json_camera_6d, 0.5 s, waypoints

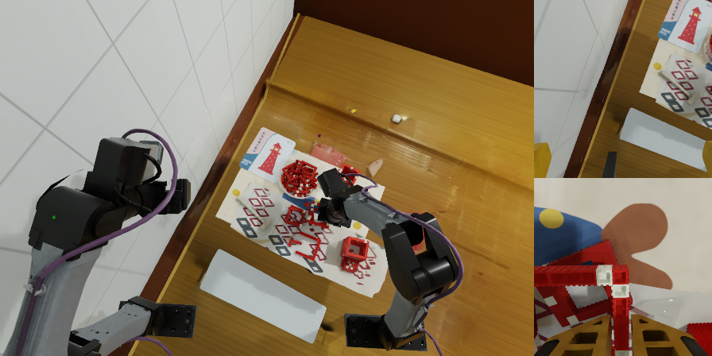R 204 127 965, 2 30 95, 95 29 -11, 8. L -227 21 620, 2 -12 99, 100 5 -2, 93. Camera 997, 1 -36 -93
{"right": {"position": [0.204, 0.127, 0.965], "rotation": [0.313, -0.908, 0.278, 0.950, 0.292, -0.115], "gripper": 0.008}, "left": {"position": [-0.227, 0.021, 0.620], "rotation": [0.043, -0.991, -0.123, 0.999, 0.045, -0.018], "gripper": 0.093}}

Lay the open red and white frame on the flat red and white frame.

{"right": {"position": [0.204, 0.131, 0.987], "rotation": [0.305, -0.901, 0.308, 0.952, 0.282, -0.115], "gripper": 0.003}, "left": {"position": [-0.227, 0.021, 0.620], "rotation": [0.043, -0.991, -0.124, 0.999, 0.045, -0.017], "gripper": 0.093}}
